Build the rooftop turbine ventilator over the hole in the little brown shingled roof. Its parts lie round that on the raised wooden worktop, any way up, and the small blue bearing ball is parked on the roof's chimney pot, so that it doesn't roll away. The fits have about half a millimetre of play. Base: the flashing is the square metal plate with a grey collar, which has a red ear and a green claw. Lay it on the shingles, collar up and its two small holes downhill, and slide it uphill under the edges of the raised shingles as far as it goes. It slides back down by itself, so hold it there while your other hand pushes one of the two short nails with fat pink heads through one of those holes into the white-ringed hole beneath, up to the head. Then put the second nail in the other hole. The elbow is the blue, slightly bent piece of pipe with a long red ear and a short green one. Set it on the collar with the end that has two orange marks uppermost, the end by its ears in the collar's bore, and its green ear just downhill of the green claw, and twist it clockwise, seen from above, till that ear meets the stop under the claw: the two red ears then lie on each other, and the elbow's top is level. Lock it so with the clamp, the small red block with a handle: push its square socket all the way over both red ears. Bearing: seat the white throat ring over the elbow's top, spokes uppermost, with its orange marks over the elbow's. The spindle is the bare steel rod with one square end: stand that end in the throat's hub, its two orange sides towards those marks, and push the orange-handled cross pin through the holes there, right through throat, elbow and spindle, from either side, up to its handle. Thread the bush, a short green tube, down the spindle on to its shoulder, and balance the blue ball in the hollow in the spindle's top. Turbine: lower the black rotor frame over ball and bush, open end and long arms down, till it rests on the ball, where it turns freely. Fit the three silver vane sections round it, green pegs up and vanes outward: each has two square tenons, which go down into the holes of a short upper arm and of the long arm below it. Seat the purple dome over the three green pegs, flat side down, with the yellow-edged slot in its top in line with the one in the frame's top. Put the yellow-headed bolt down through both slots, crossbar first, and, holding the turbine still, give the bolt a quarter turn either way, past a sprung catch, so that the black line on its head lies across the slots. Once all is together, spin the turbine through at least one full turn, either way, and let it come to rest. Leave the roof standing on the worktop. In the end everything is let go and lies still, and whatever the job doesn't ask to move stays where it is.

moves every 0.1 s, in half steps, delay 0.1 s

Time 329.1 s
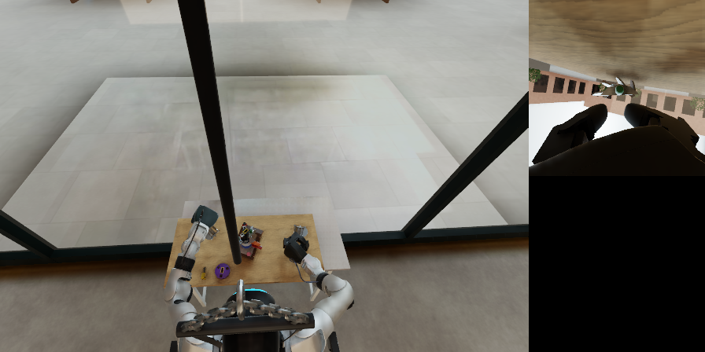C549 R539734369531540586405516526019e560697304 L445717374465588531560495580008e435701304

L587436520545540541495
L594438509547542540495
L598438501547544537495
L604442486547544534495
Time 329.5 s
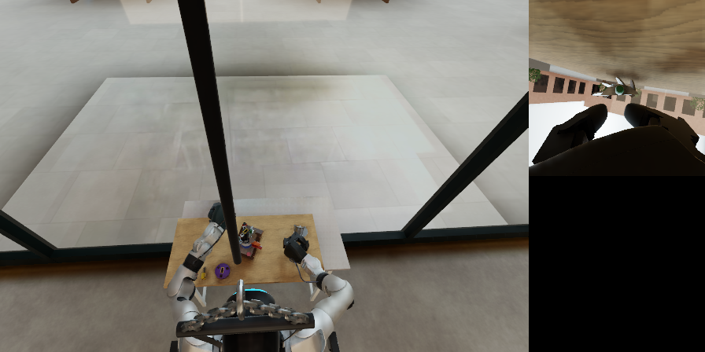C549 R539734369531540586405516526019e560697304 L460708377458567562580495559008e437700306

L611446476546546532495
L595460465540540525495
L577472462532532518495
L546486468521518507495
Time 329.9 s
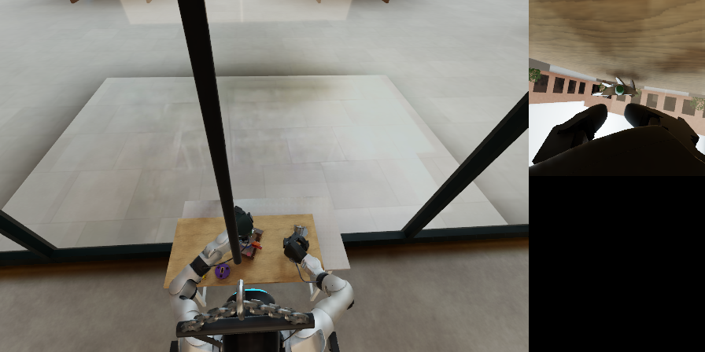C549 R539734369531540586405516526019e560697304 L475702372466546582592500539008e438700307

L525494477511510501495
L510496490506502498495
L503492498
L498492501503498495495
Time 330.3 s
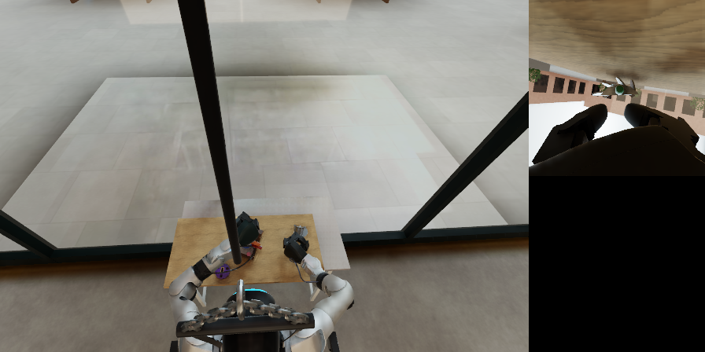C549 R539734369531540586405516526020e560697304 L480702369470540587595501532008e438702306

L498492501503498495495
L498492501503498495495
L498492501
L497492502
